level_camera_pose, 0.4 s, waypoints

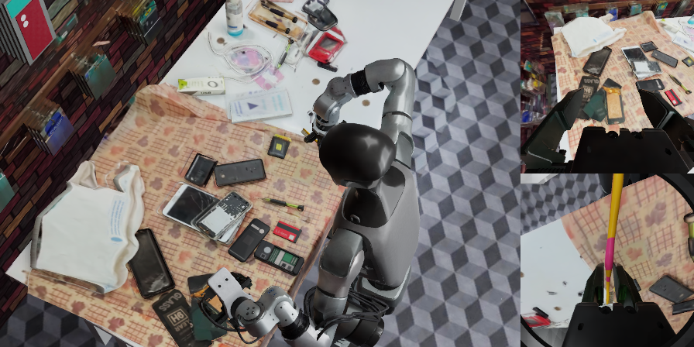R 167 1616 1027, 5 100 -5, -76 1 -65, 11. L -95 1508 596, -52 58 62, 74 -6 67, 82. Camera 1684, 0 86 51, 100 0 0
R542904507505600495424501435011 L476877399448558562574494567082

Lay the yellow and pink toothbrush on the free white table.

R557904524501600493402500479000
